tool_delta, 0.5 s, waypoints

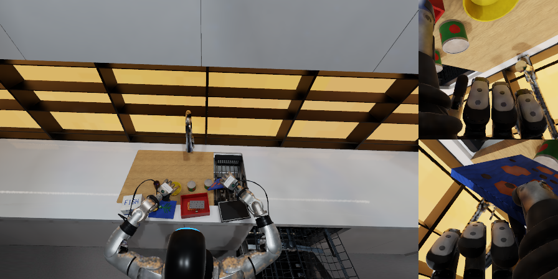R 109 785 456, -11 87 48, 69 41 -60, 7, tips -2 -86 138, -3 -109 140, 3 -82 91, 19 -84 92, 32 -91 85. L -172 825 417, 15 96 23, 50 -27 82, 65, tips -9 63 141, -9 144 141, 6 89 85, 19 95 84, 32 100 78. Camera 963, 2 71 71, 100 -3 0

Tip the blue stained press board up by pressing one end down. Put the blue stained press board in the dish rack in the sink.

R558536530472521524493t500500500i500500500 L504505492497501498503
